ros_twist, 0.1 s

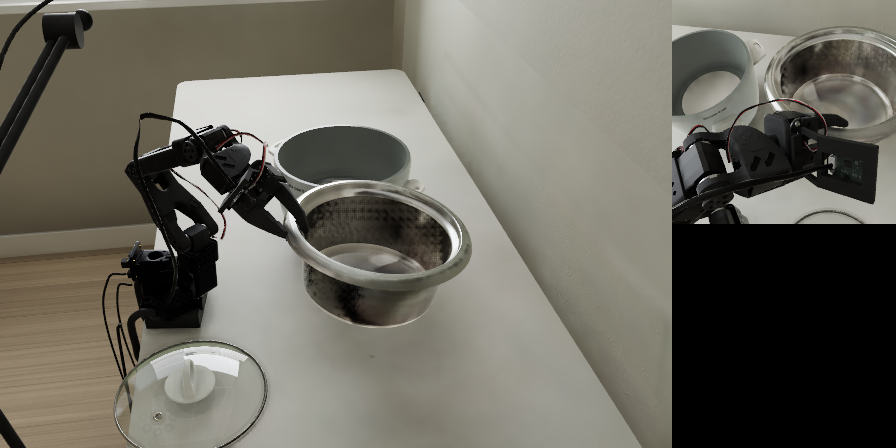R 178 -129 231, 68 -56 -47, -68 -25 -69, 10. Camera 206 -766 661, 2 83 -56, 100 -2 0

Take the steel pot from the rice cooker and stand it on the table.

twist: {linear: {x: -0.025, y: -0.024, z: -0.146}, angular: {x: 0.01, y: -0.01, z: -0.14}}
gripper: {position: 0.000}
